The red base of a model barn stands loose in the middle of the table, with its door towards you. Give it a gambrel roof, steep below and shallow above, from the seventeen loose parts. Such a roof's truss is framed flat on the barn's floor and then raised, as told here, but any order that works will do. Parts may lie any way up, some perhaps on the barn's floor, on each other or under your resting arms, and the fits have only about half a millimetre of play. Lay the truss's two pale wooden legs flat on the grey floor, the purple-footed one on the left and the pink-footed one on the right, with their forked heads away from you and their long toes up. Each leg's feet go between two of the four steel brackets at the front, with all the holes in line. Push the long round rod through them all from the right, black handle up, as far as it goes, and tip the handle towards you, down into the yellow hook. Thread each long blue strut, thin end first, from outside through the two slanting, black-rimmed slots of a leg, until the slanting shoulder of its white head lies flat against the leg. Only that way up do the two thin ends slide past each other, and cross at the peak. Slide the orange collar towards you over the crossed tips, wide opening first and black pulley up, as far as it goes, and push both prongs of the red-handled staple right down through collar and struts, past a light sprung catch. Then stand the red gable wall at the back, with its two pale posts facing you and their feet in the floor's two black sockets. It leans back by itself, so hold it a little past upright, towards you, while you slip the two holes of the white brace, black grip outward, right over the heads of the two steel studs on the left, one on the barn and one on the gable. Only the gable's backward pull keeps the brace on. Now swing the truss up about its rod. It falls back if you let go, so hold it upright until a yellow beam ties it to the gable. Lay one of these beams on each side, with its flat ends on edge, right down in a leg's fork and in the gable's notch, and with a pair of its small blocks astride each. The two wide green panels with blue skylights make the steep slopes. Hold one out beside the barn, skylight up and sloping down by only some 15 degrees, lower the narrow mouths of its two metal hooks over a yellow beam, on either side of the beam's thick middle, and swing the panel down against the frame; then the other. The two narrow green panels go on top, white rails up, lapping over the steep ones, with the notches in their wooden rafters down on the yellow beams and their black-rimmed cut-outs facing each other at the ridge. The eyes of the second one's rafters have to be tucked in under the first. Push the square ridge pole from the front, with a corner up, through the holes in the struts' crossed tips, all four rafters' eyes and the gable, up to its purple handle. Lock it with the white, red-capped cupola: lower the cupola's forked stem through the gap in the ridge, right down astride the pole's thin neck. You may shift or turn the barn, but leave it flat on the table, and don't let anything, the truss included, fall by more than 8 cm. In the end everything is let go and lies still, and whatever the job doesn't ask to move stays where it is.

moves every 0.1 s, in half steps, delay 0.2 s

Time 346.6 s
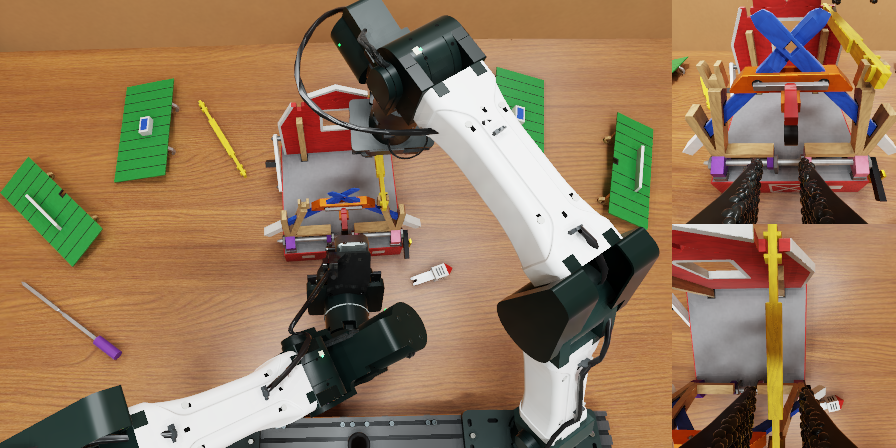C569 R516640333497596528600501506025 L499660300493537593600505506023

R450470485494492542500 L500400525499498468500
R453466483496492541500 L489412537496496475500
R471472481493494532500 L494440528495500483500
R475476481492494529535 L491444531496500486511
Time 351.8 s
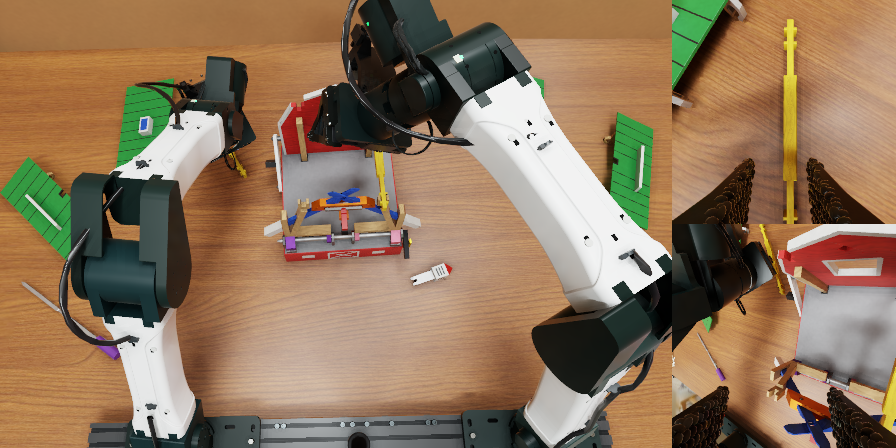C569 R498632329447582520584550518060 L443687363472586542585503552033

L509504512
L506504508
L505502504
hold
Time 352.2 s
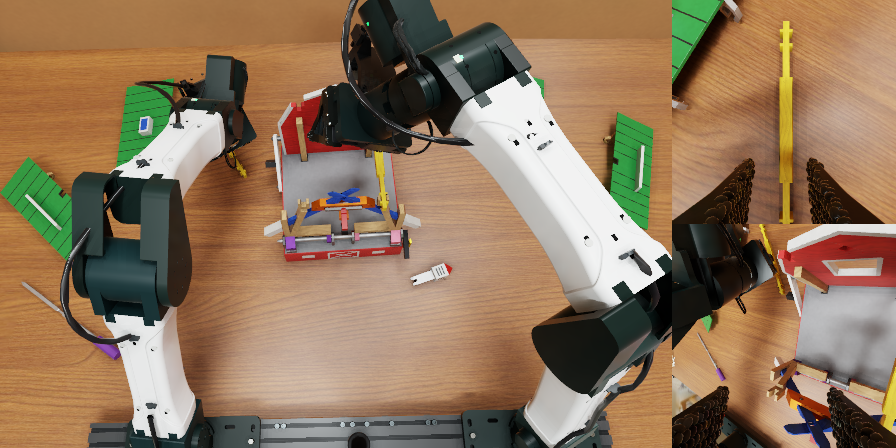C569 R498632329447582520584550518060 L444688364473586542586501552033

hold
hold
hold
hold
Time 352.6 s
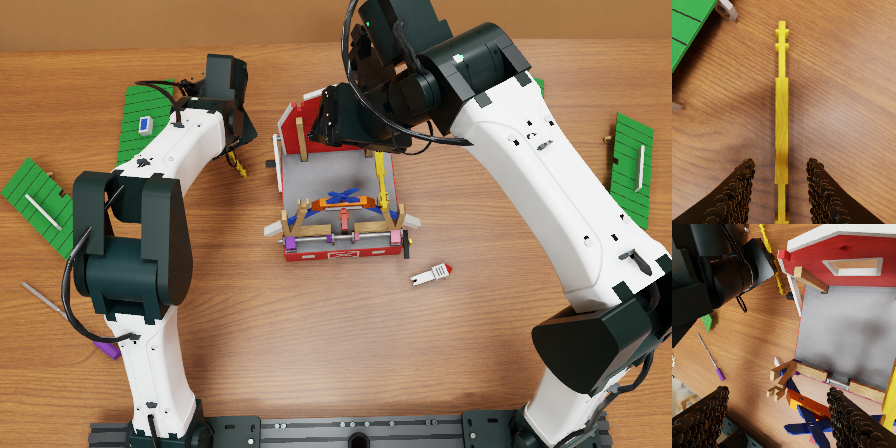C569 R498632329447582520584550518060 L444688364474587542585501552033

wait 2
L495514509
L492524516
L491524514
L490522516
L491514518
L493512521
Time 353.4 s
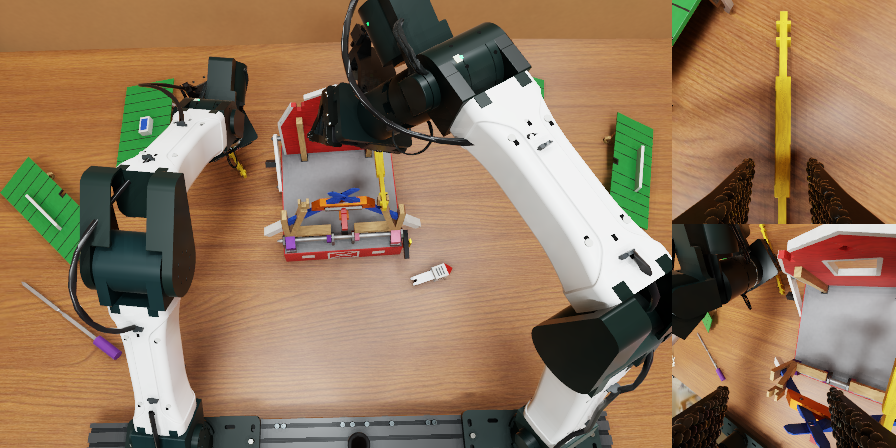C569 R498632329447582520584550518060 L443692365473587540585502553033

L493510513
L496510511
L495508513
L495510515504502501500
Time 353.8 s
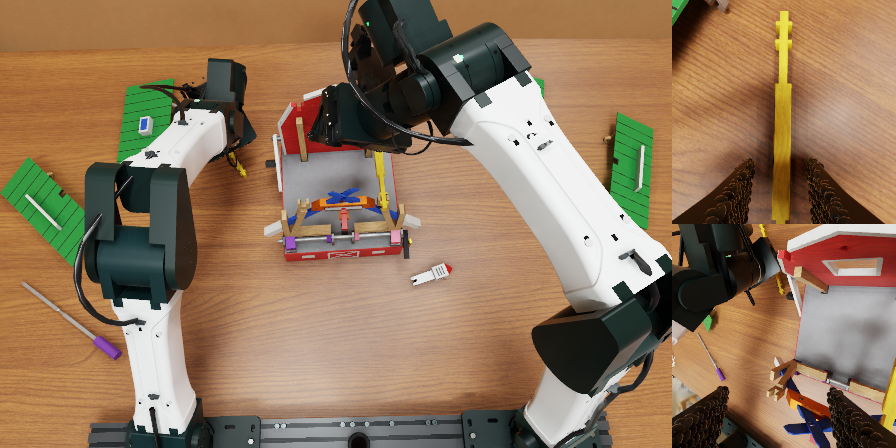C569 R498632329447582520584550518060 L442695367473587541585501553033

L493512514
L492508510
L495502509
L496502505
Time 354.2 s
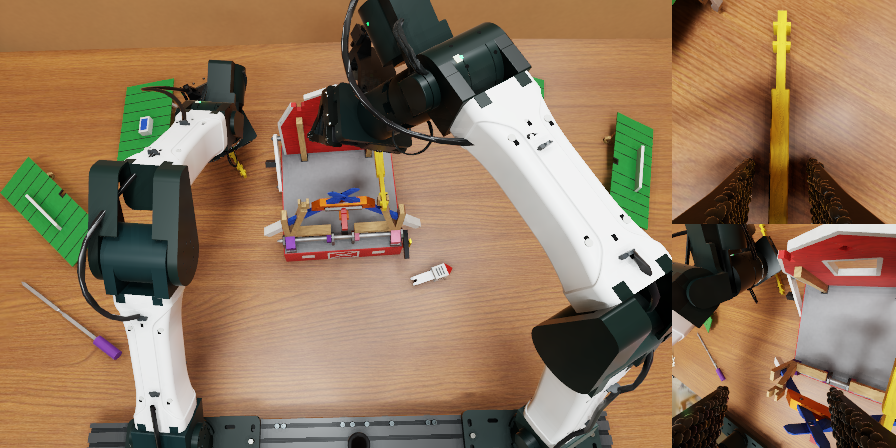C569 R498632329447582520584550518060 L442696368473587542584500554033

L496502505
L497502503
L497502503
hold
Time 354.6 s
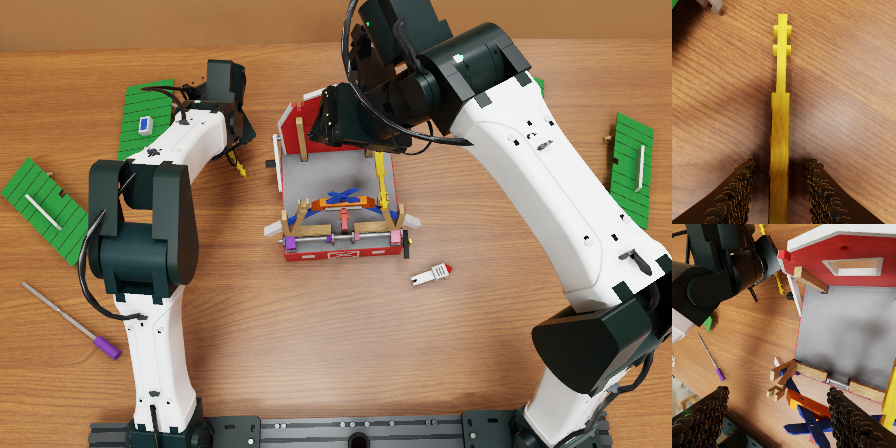C569 R498632329447582520584550518060 L442696369473587542584500554033

hold
L500502500500500500466
L501502498500500500466
L501502498500500500489
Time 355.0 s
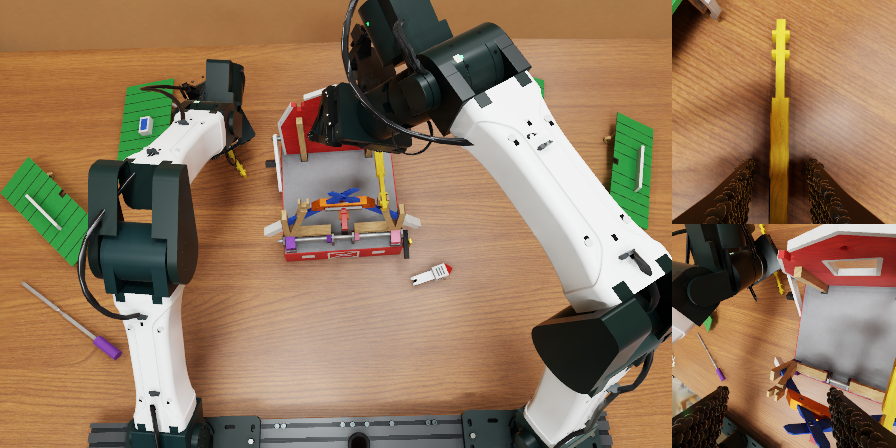C569 R498632329447582520584550518060 L441696369473586543585500553011

L501502498500500500490
L501502496498500499490
L499502496
hold
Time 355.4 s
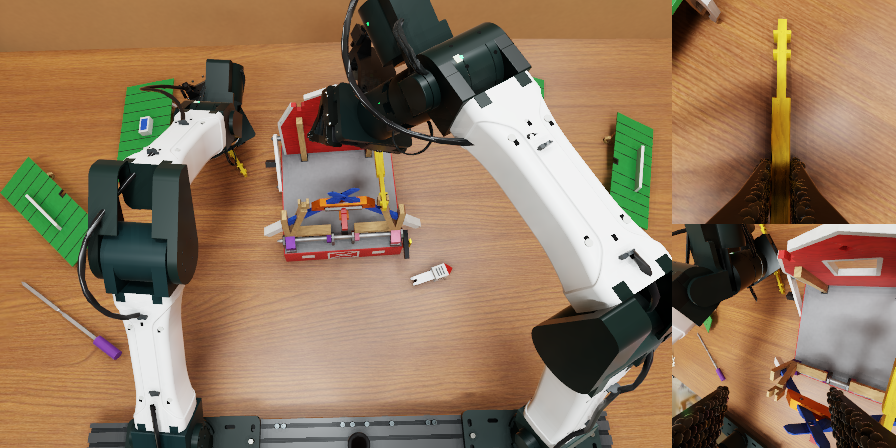C569 R498632329447582520584550518060 L441696369474586543585500553011

L499502497
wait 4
R506504496499488504500 L501480498
R510508489497478508500 L500458500500500500490
R522510485495468513500 L506428502506504502490
R526506480493462519500 L514402503511506504490
R517500481495464520500 L515394505513506505490
R515496482498466523500 L525376509520508503490
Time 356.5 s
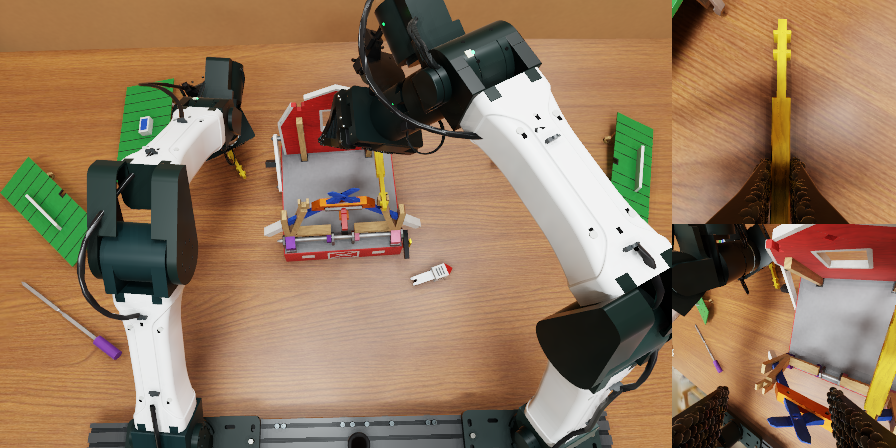C569 R504634328444582512582553521060 L441695367473588538585503552011

R513498481498466525500 L532368505522512504490
R519502481496468524500 L540364499522514504490
R519498488499472527500 L548370489520514503490
R517500489499476527500 L553382483518514502490
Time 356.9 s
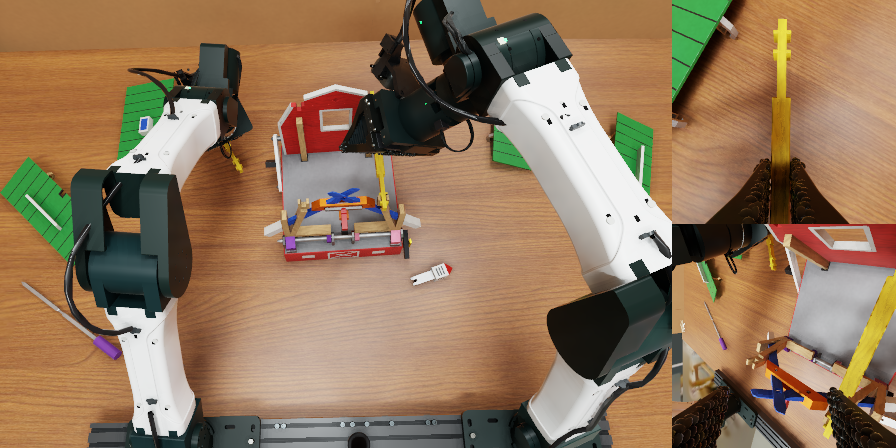C569 R510634326437577502575560528060 L444681367474586544587501549011

R515500488497478527500 L552392478515514501490
R512498491496484522500 L554396472515514501490
R508500496497488520500 L557396471516516502490
R507506498495492515500 L559396470516514502490
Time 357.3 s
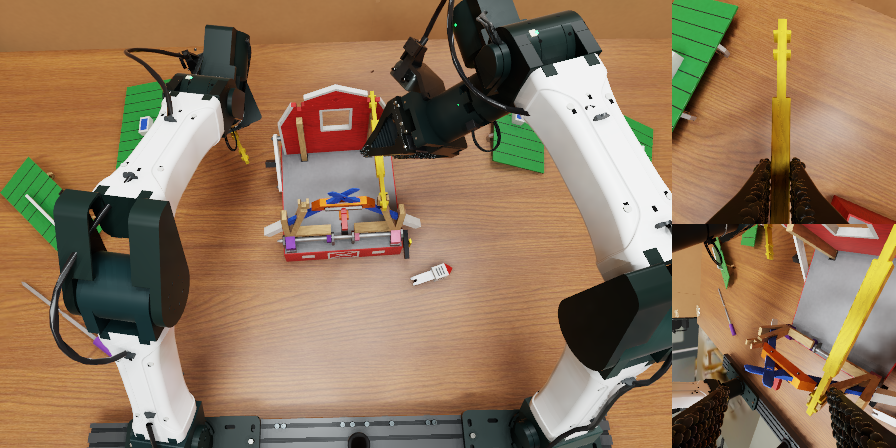C569 R515634325430571496567567532060 L451669364478584549590499543011

R501508498495494513500 L561402464515516501490
R496508501497494509500 L562406462513516500490
R491506501497494508500 L561408460513516500490
R490504503499494508500 L563412454511518500490
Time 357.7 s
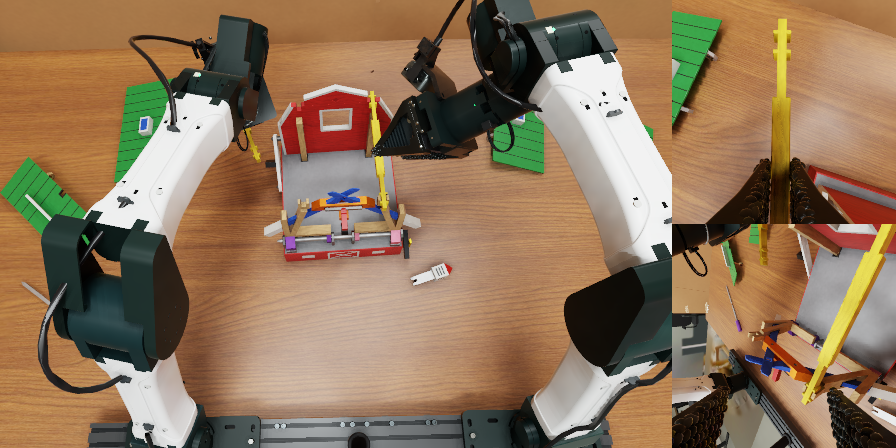C569 R517634324428569495564570531060 L460658360482582554594498535011

R490504503499494508500 L562412450511518500490
R490504503499494508500 L561416447511520500490
R492506504498496506500 L563424442509522499490
R494504504 L561438436504522499490
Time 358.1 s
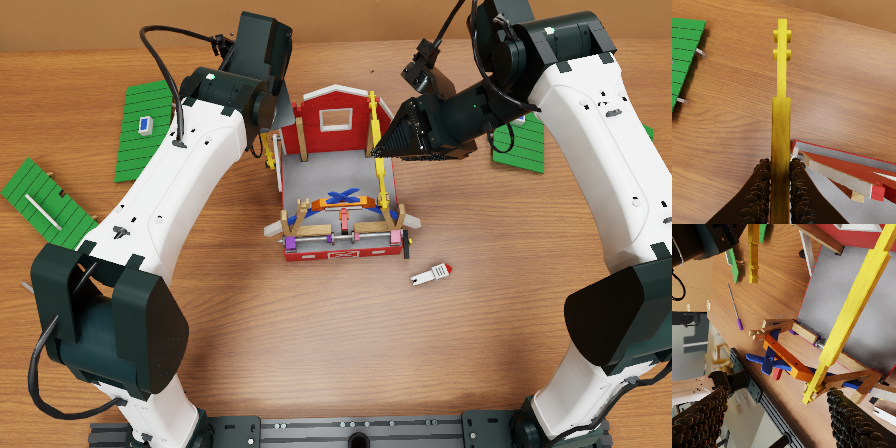C569 R517634324427568493563571532060 L470650353487582555597498526011

R497500503 L555450434503520499490
R497494501 L541460451503516497490
R499494502 L535470455503514499490
R499494502 L529476459503512499490
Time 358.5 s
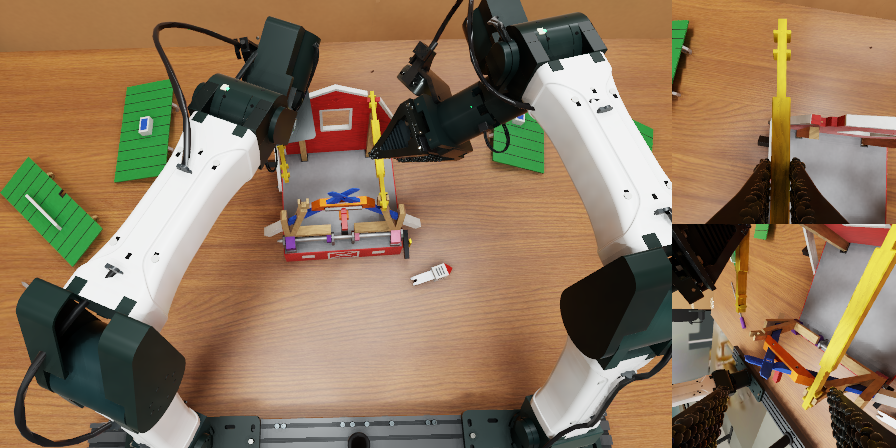C569 R516635324426566492561572532060 L478644345492583555599499516011

L530480457503512499490
L526478462503510499490
L520474467503510499490
L516474472505508498490
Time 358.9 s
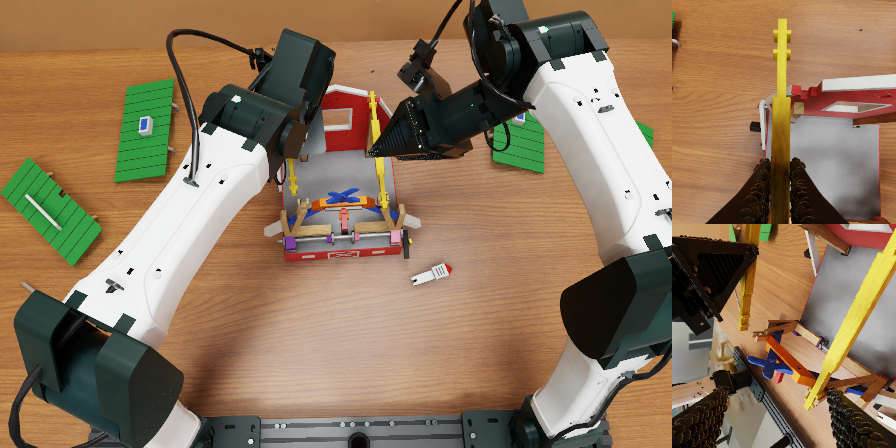C569 R516634325426566492561572532060 L481645340494584553599500512011

L514478477508506496490
L513484481508506496490
L514486486508504496490
L514486486508504496490
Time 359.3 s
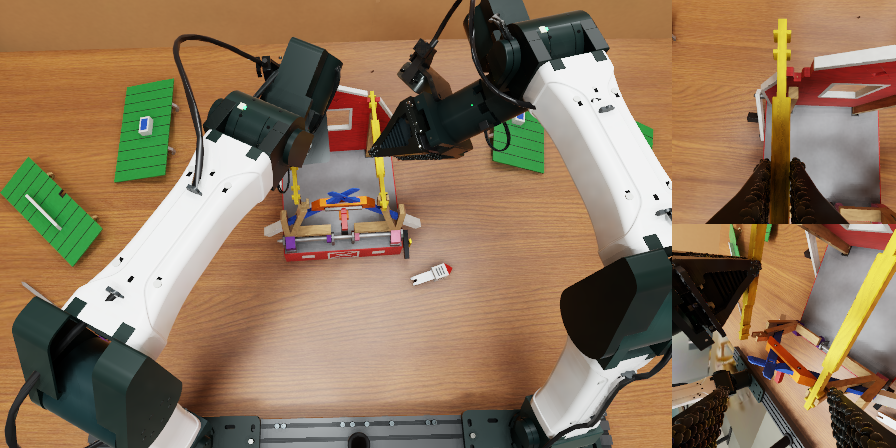C569 R516634325426566492561572532060 L483646338494585552600501510011

L513480488510504497490
L510478489508504496490
L510478489508504496490
L510478491508504496490
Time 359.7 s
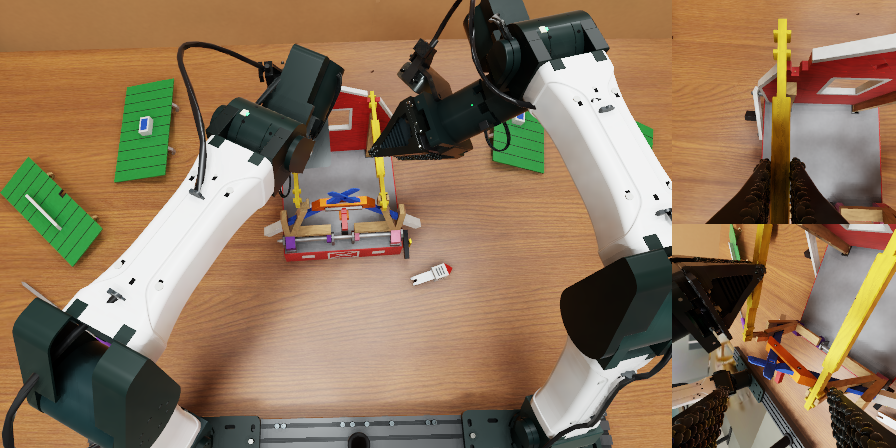C569 R516634325426566492561572532060 L483647337495585552600501509011

L510478491508504496490
L510478491508504496490
L509480493506502496490
L506482496
L503490499
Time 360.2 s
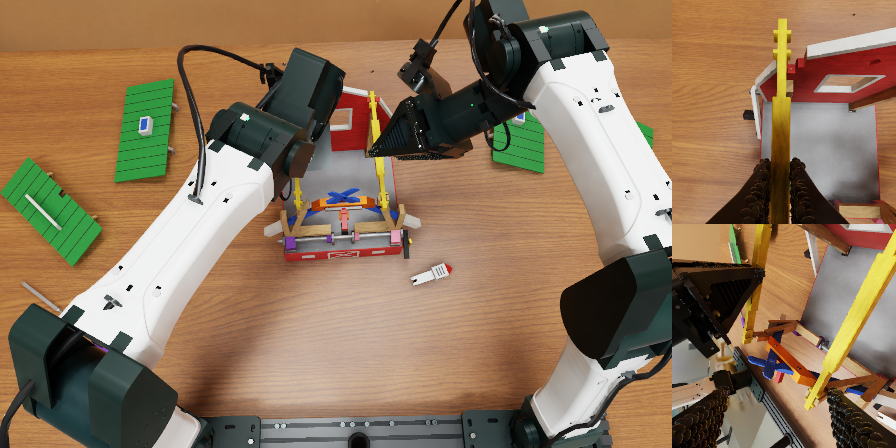C569 R516634325426566492561572532060 L484646336496584554600500508011

hold
hold
hold
L503504499
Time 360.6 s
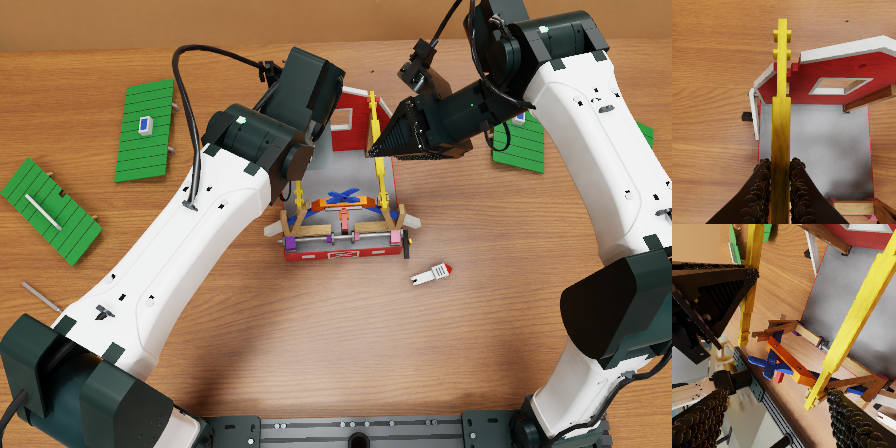C569 R516634325426566492561572532060 L484645336497583555600499507011

L504506499499500502490
L504506499
L504506501
L501508503
L499510502
L499512504
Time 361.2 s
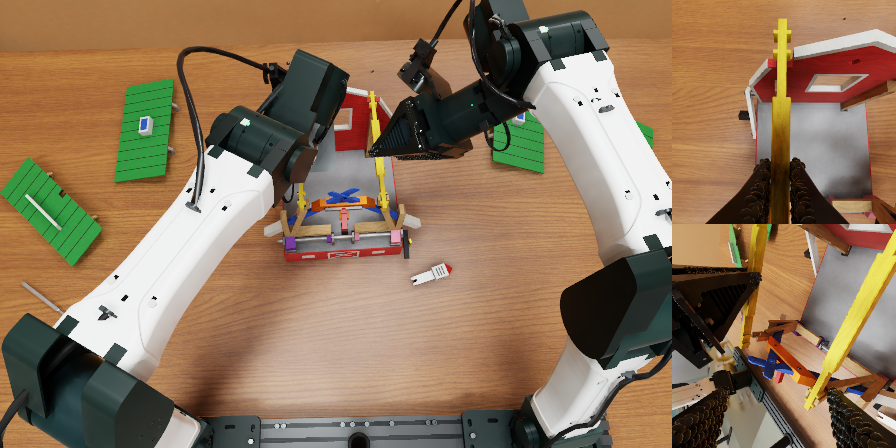C569 R516634325426566492561572532060 L485645336498583555600499506011

L497510503
L497508503
L497508503
L497508503
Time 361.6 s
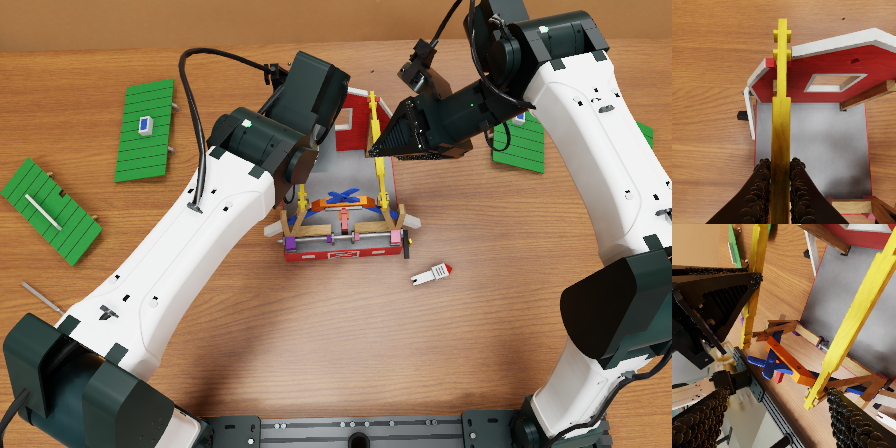C569 R516634325426566492561572532060 L486645336498583555600499506011

L497508503
L497508503
L497508503
L497508501
L499508502
L499508502
L499508502
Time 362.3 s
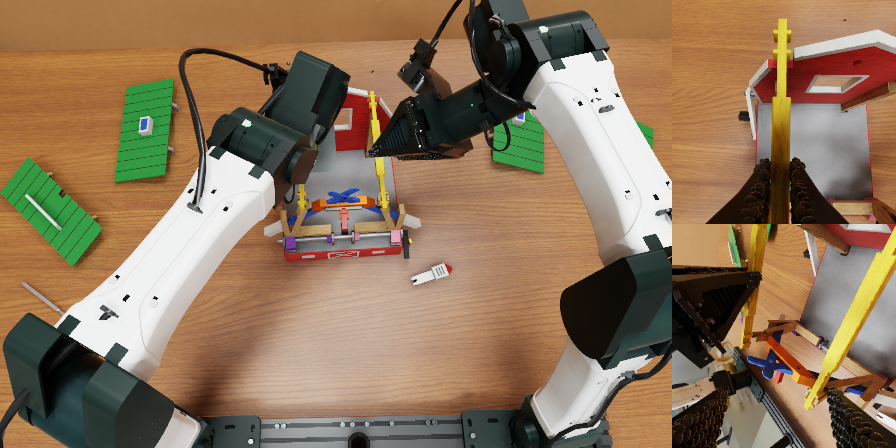C569 R516634325426566492561572532060 L485645336497583556600499507011

L500504500
hold
hold
hold
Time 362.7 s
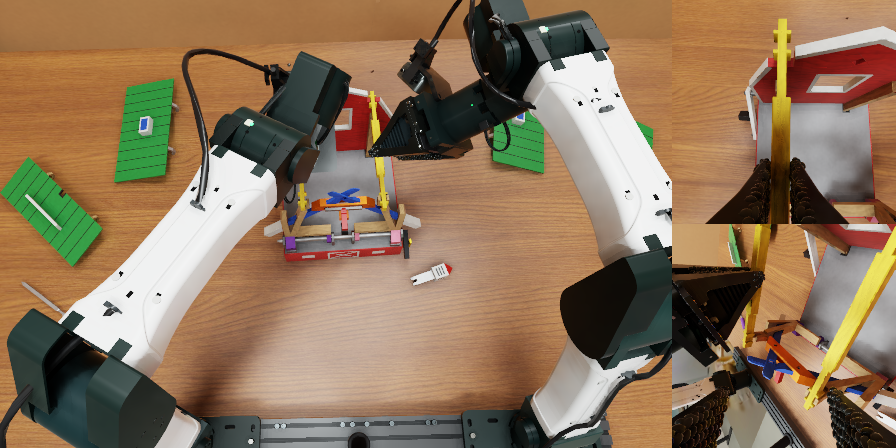C569 R516634325426566492561572532060 L485646336496584555600500507011

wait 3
L501500498
L501500498
L501502498
hold
hold
L503498499
L503500499
hold
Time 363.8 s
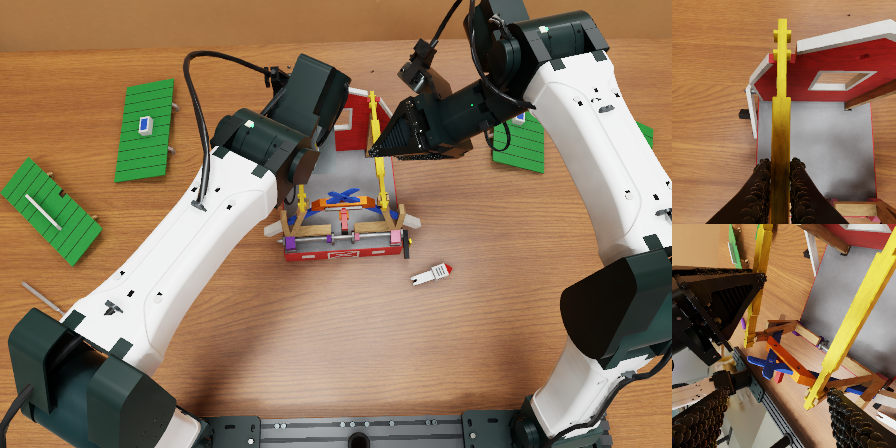C569 R516634325426566492561572532060 L485647336496584555600500507011

L500500500
hold
L500500500
hold
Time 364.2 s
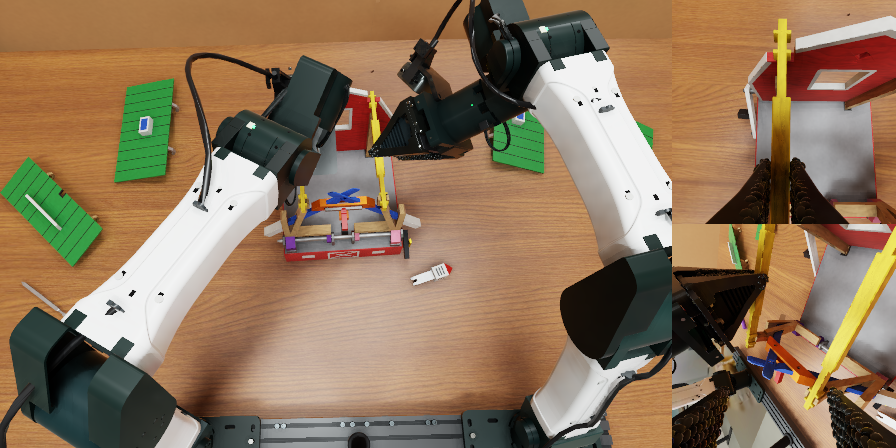C569 R516634325426566492561572532060 L485647336496584555600500507011

L500500500
L500502500
L501502498
L499502497
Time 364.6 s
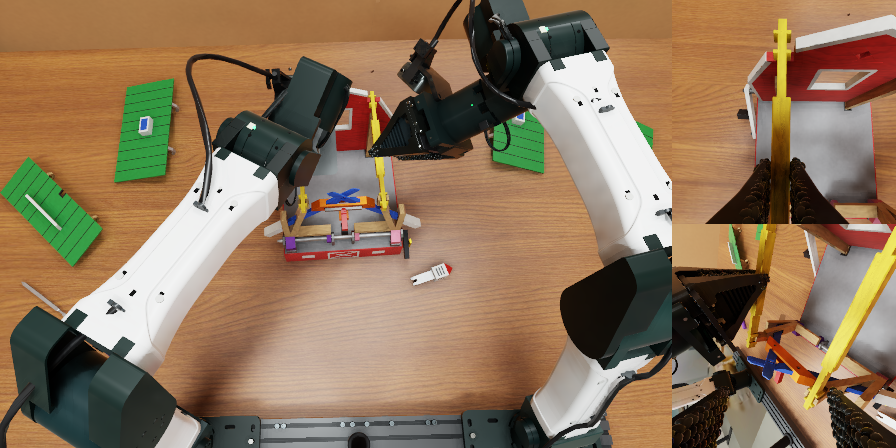C569 R516634325426566492561572532060 L485648336496584555600500507011

L499500496
L500498494
L501496496
L502494494
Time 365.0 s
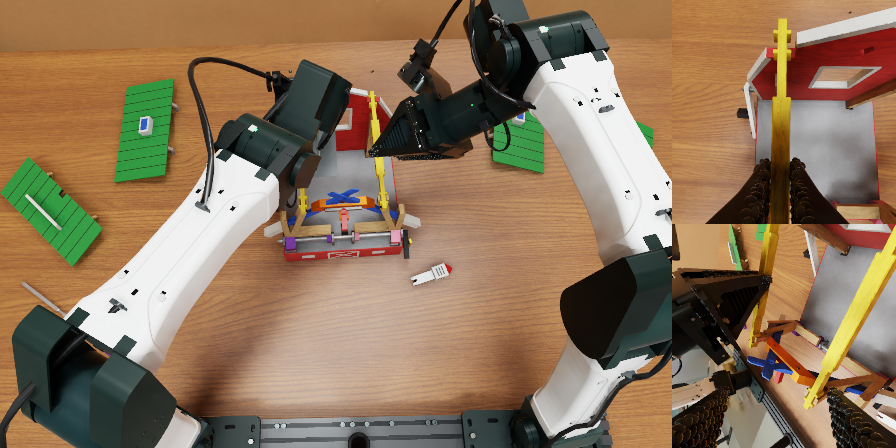C569 R516634325426566492561572532060 L485649336496584555600500507011

L502494494
L501494496
L501494496
L499494496
L501494496
L501494496
L501492496
L501492498
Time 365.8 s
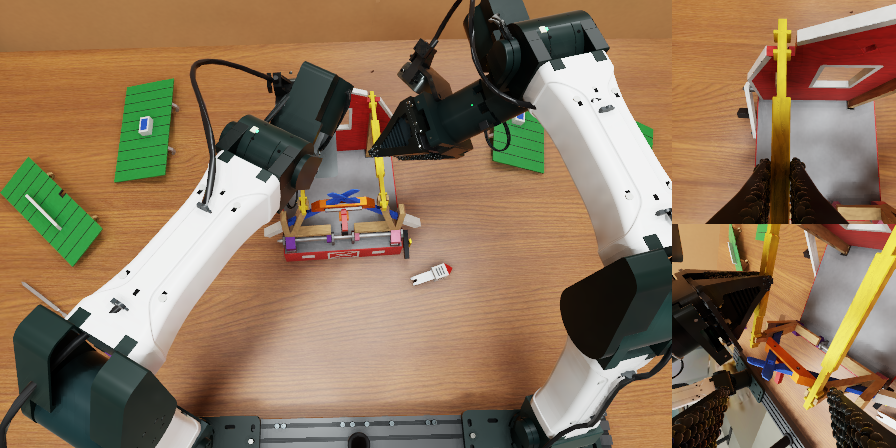C569 R516634325426566492561572532060 L485649335495584555600501508011

L501494498
L501494498
hold
hold
hold
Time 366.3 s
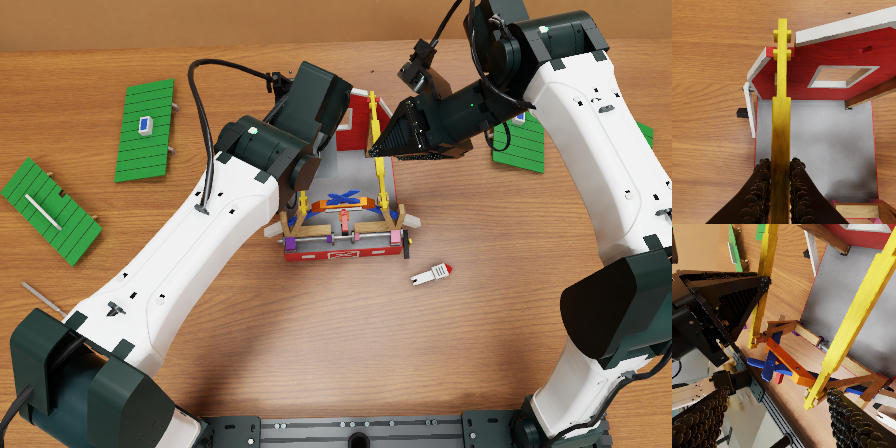C569 R516634325426566492561572532060 L485648335496583555600500507011

hold
L497500501
L496502501499498497490
L496502501
L496504501
L497504501
L497504501
L497506501
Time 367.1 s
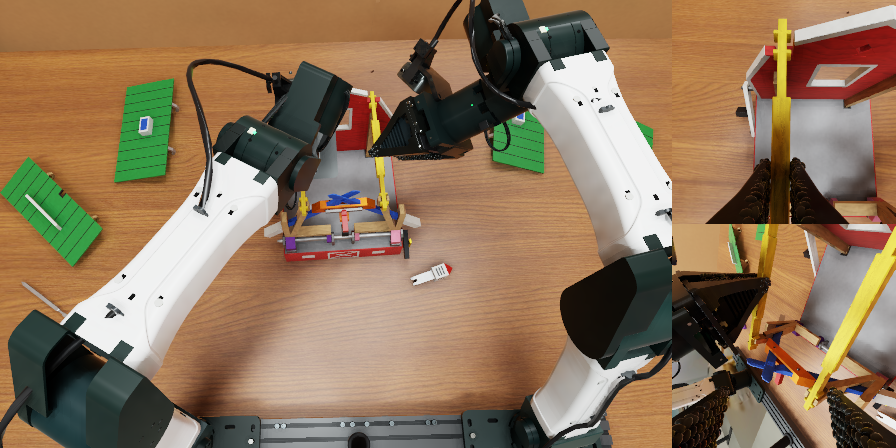C569 R516634325426566492561572532060 L486649335497584554600499507011

L496508501498498499490
L497506501
L499504502
L499506502496500499490
L499506502
L499506502
L497508503
L499508504
L499508502
L499508504496500501490
L499508504
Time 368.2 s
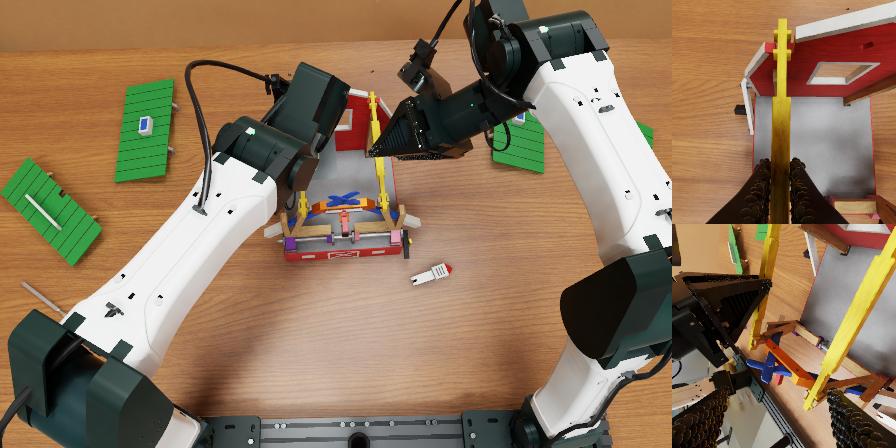C569 R516634325426566492561572532060 L486649334498584554600498507011

L500508506
L501506509497498501490
L501506509
L501504509
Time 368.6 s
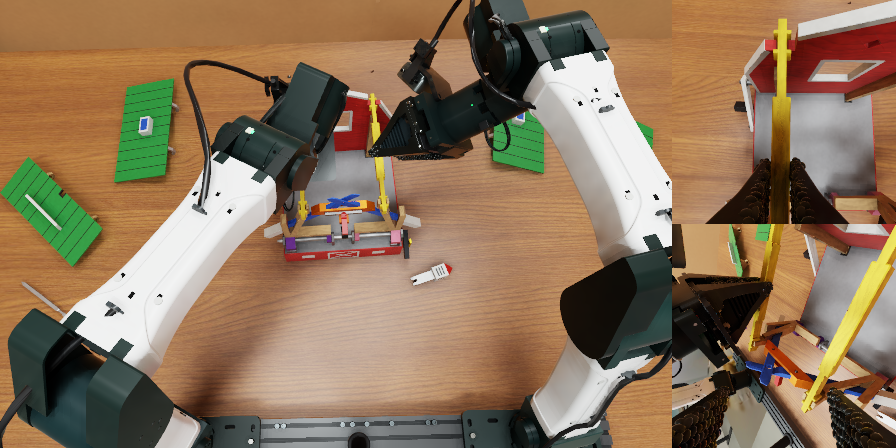C569 R516634325426566492561572532060 L485650334498586552600498507011

L501504509498500499490
L501506509
L501510509496500501490
L501516504493500502490
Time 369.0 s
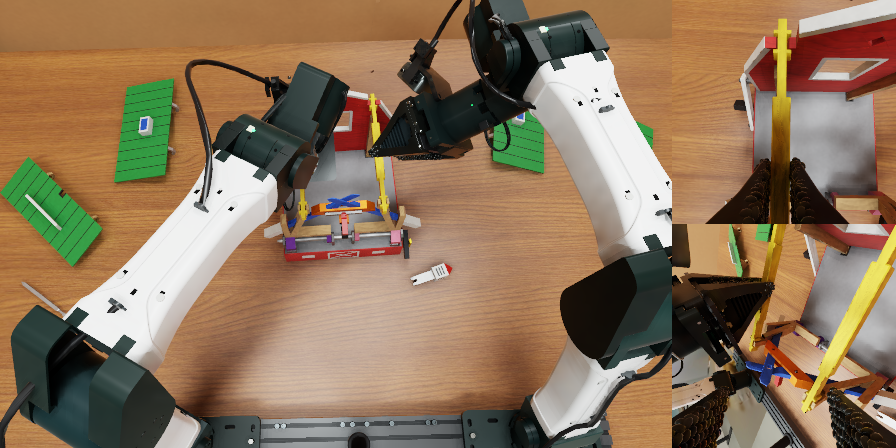C569 R516634325426566492561572532060 L485650334498586551600498507011

L501514504495500502490
L501514504
L501514504
L501514504
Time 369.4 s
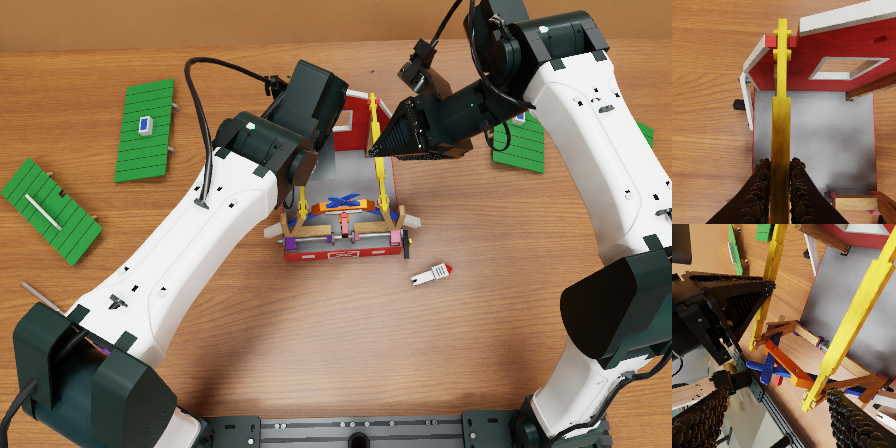C569 R516634325426566492561572532060 L485651334498586550600498507011

L501514504
L501514504
L499514502
L501514498
L501512498
L501512498
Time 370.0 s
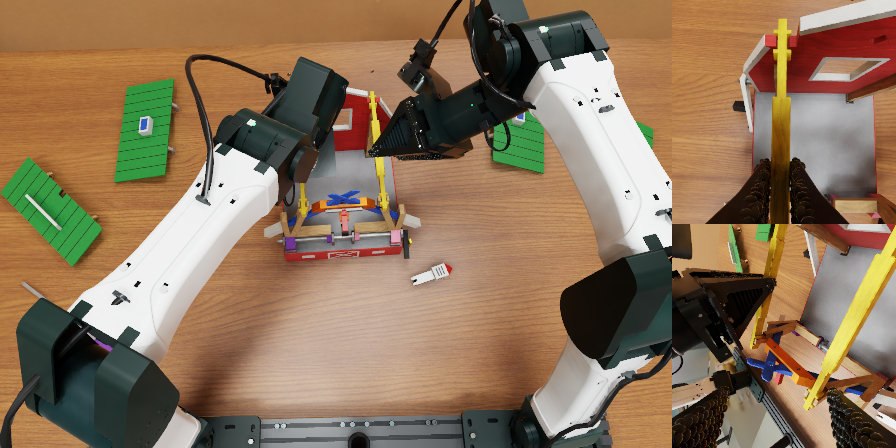C569 R516634325426566492561572532060 L485651335498587550600498508011

L501506498497500501490
L500498500503500499490
hold
hold
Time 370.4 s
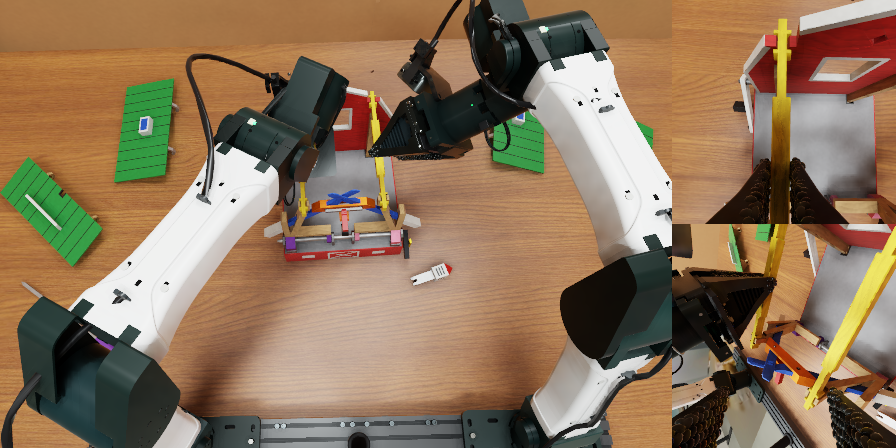C569 R516634325426566492561572532060 L485651335498587550600498508011

L500500500500500500515
L500500500500500500515
L500500500500500500511
L498494499
L498492499
L498494499
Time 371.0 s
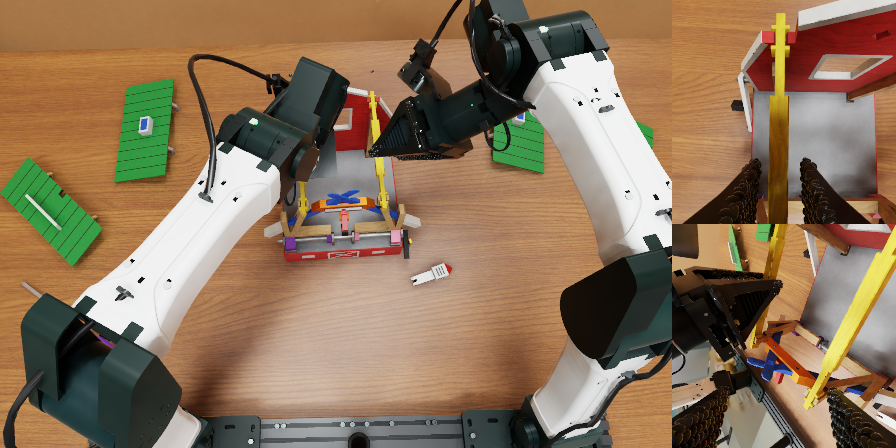C569 R516634325426566492561572532060 L486652335498587549600498507025

L502474488
L504454478504500499500
L504430472505502498500
L507404473508506494500
L493412513512508491500
L481436548515508488500
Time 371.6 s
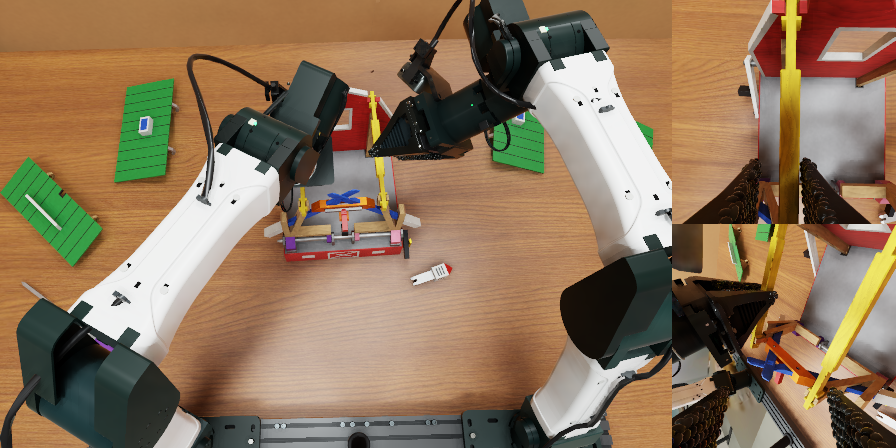C569 R516634325426566492561572532060 L484648330497590544600500507025

L467466565510510491500
L460484571507510492500
L463498574505512493500
L461506573505512493500
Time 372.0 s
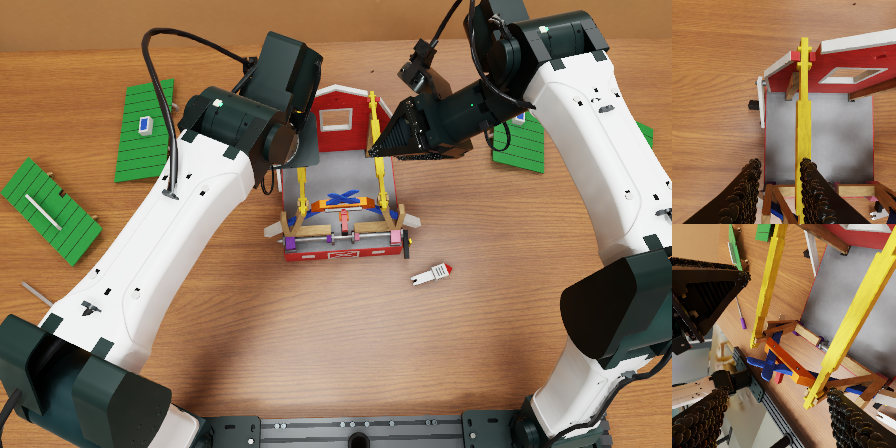C569 R516634325426566492561572532060 L478644337501588548600495507025

L477498553506512496500
L474496550506512496517
L469498557508512496517
L455504569508510494508
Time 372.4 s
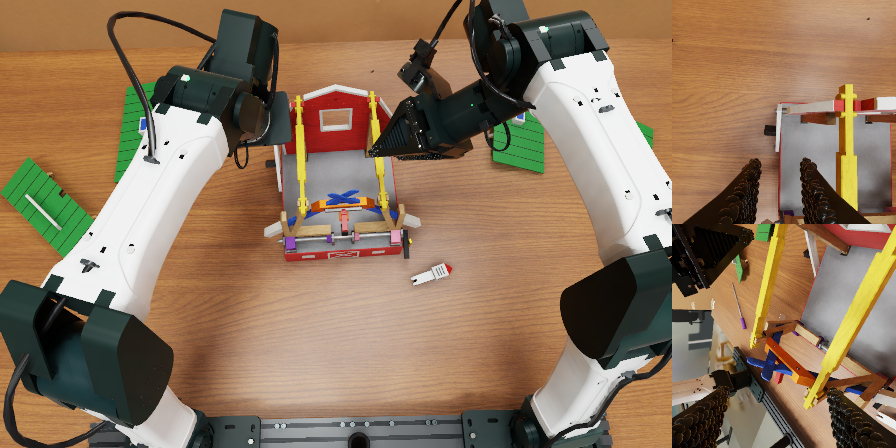C569 R516634325426566492561572532060 L471648345503588547600493506034

L466504549505510498500
L467506546505510498500
L461504550508510496500
L448508558508508494500
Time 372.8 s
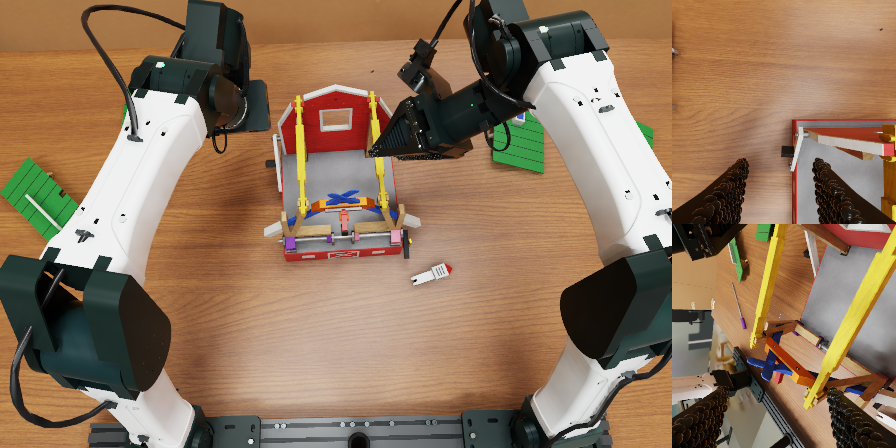C569 R516634325426566492561572532060 L463652352505588547600491505041

L459506543506508496500
L461508539505508498500
L458510542508510496500
L445514548508510496500
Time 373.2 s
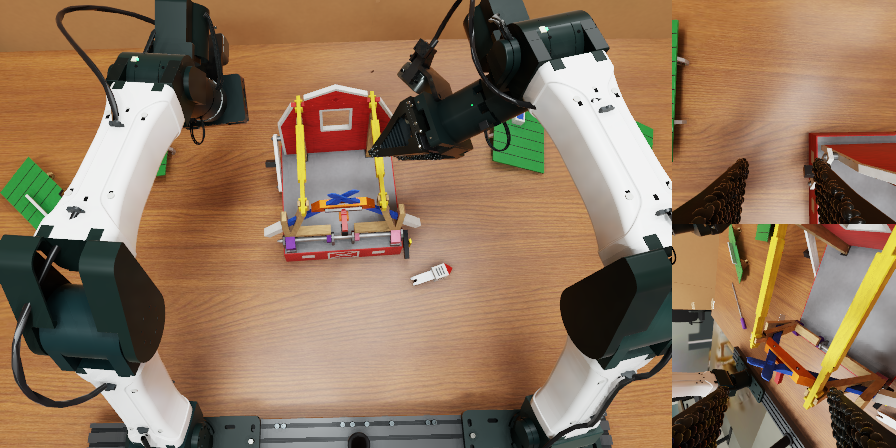C569 R516634325426566492561572532060 L454656358507588547599489505041

L456510535505508498500
L458512534507508498500
L454512535510508497500
L442520537508508496500
